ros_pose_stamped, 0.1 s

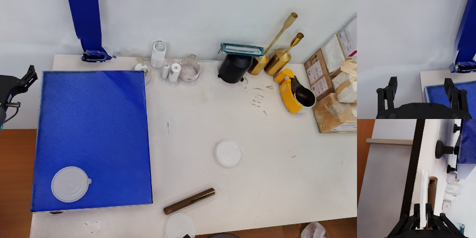R 132 -180 22, 81 45 -38, 33 18 93, 9. L 568 229 226, 94 -14 -30, -15 -99 -1, 72. Camera 150 2 865, 37 -22 -90, -13 -97 19
right_pose: {position: {x: 0.1318, y: -0.1796, z: 0.0220}, orientation: {x: 0.421, y: 0.715, z: 0.480, w: 0.284}}
right_gripper: {position: 0.0086}
left_pose: {position: {x: 0.5678, y: 0.2295, z: 0.2258}, orientation: {x: 0.803, y: -0.064, z: 0.592, w: 0.040}}
left_gripper: {position: 0.0724}

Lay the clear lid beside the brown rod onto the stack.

right_pose: {position: {x: 0.1295, y: -0.1813, z: 0.0275}, orientation: {x: 0.421, y: 0.719, z: 0.475, w: 0.282}}
right_gripper: {position: 0.0000}
